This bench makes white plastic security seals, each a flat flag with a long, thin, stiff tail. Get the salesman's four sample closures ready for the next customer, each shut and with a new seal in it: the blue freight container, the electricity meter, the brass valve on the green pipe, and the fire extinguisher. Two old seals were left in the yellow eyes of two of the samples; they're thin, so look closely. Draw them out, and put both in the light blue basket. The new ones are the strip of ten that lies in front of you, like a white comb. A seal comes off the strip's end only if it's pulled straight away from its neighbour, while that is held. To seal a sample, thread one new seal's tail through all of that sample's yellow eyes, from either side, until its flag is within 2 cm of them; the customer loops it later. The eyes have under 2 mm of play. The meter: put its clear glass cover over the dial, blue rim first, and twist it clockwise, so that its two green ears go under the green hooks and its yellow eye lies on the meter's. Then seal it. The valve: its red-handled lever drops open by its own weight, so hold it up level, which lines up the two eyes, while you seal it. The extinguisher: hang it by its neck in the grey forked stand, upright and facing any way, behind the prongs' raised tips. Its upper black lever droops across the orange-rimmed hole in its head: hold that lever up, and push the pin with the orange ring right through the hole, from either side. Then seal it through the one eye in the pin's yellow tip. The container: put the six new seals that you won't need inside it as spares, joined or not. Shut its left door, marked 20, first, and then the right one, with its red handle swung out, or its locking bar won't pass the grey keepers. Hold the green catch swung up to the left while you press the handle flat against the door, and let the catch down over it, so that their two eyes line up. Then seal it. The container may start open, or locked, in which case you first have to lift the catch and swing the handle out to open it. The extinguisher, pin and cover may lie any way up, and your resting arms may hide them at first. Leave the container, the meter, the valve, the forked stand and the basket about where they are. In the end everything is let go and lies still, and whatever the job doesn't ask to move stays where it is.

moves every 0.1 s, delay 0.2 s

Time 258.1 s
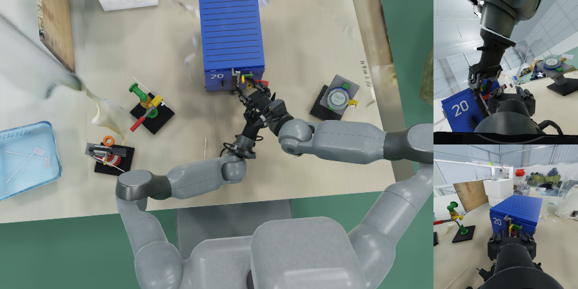C578 R521834373451550571583500556044e634750297 L547839370543485589581549469044e440806276

L501500508
L500500506
L499500503
Le500503496
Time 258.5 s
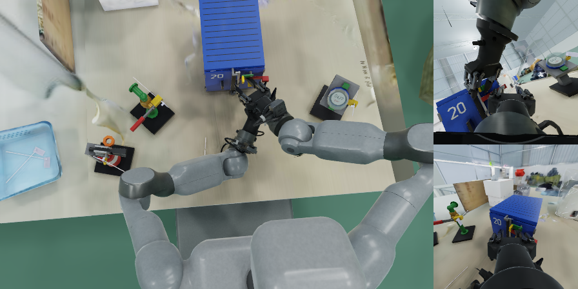C578 R521834373451550571583500556044e634750297 L548840373543486589581549469044e442806277

R505501501 Le499503496
R509502501
R513502501 L498501500
R514501501 L498501500
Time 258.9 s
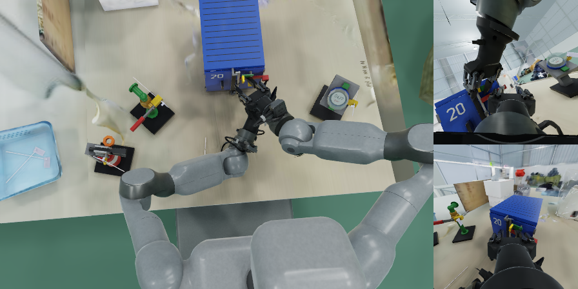C578 R522834374451550571582500557044e635749296 L548839373543485589581549469044e442806276

R511500501
R508499500
R506499498
R506500497
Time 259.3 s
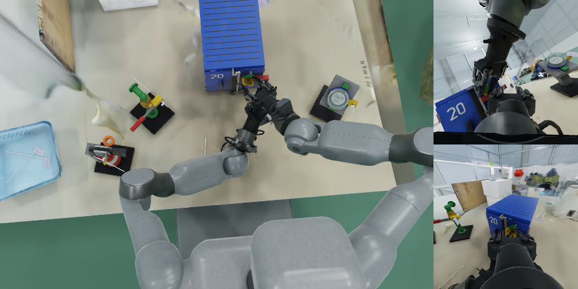C578 R526833375452550572583500556044e637749294 L548840373543486589581549469044e442806276

R507502496
R506503496
R503504495
R500505494
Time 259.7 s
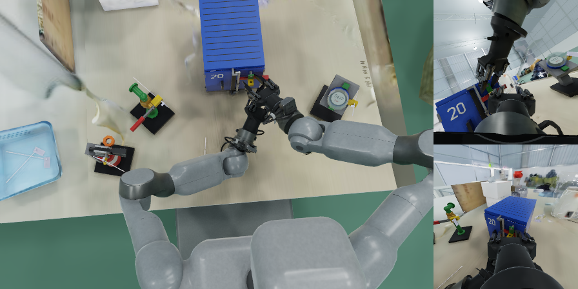C578 R529832376452549573583500556044e639748293 L548840373543486589581549469044e442806276

R500505494
R500505495
R500505495
R500505495
R500505495
R500505495
R499504496
R499503498
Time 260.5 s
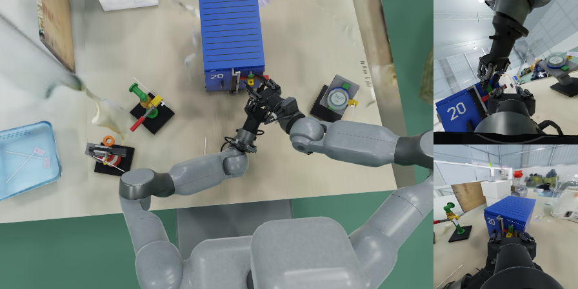C578 R529832375451549572583500556044e640748292 L548840373543486589581549469044e442806276

R499502498
R500502498
R500502498
R500502499
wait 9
R508494489 L494502487
R516487478 L488503474499501501500
R521483475 L489506468497502501500
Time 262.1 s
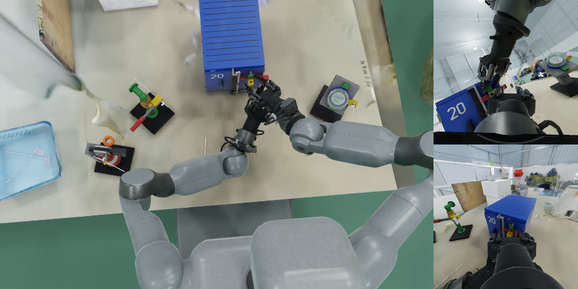C578 R530832373451550571583500556044e642747290 L546839372542485589582549470044e440806275

R520487473500498500500 L490501475494503501500
R518492470500496499500 L489498481492504502500
R518495469499496499500 L486496486491505502500
R510499468499495499500 L482492491490505502500e466482488
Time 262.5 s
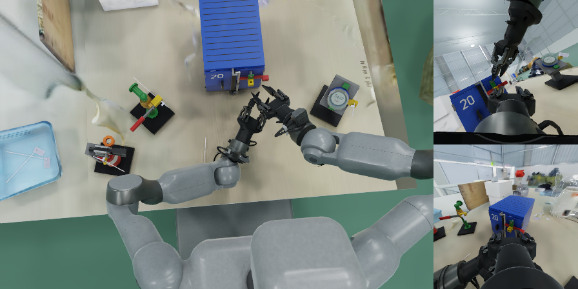C578 R536828361449551569580499560044e649745280 L539841362545494589579549464044e430803271

R503503467499492499500 L475488495489505502500e463477486
R499505473499493499500 L479486499492503501500
R497507478499494499500 L479485502493502500500
R490510475498491498500 L476486503492503500500
